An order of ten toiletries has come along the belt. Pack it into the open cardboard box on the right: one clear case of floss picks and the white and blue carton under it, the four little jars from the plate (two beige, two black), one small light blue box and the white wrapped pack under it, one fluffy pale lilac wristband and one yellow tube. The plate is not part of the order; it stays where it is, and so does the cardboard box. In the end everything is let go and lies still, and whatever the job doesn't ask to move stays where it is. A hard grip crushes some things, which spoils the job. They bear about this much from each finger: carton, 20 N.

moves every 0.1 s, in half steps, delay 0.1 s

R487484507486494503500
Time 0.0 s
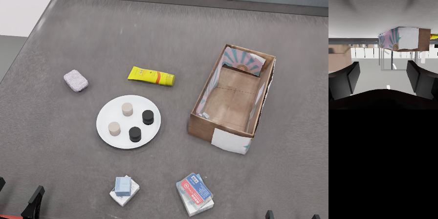C554 R562652292510519598401499510086 L418648306519510598402494520086

R471470515473486507500
R457452533468480505500
R449428548474476503500
R444430560478474500500
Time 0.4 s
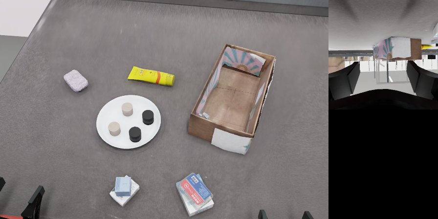C554 R558653294501537593400497503086 L418648306519510598402494520086

R441438567478474498500
R439448569476478499500
R439454571474480499500
R441458571470486499500
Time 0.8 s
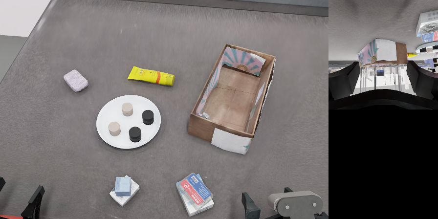C554 R548649302488554584401496488086 L418648306519510598402494520086

R441462571467486495500
R441464569465492496500
R441466567463494492500
R443468566465498492495
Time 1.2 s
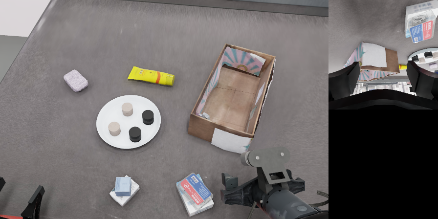C554 R537648313484572567402494483086 L418648306519510598402494520086

R446470564467500489495
R446466562475502489494
R448464560481502488500
R448462558489502491494
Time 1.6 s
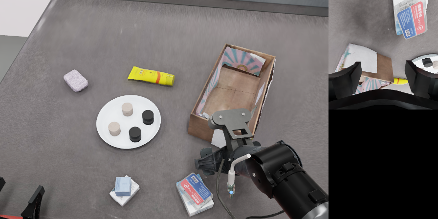C554 R527650324488586549402496483079 L418648306519510598402494520086

R450458556493500493500
R447456552497498494494
R447456548501496494500
R444456544504496496495
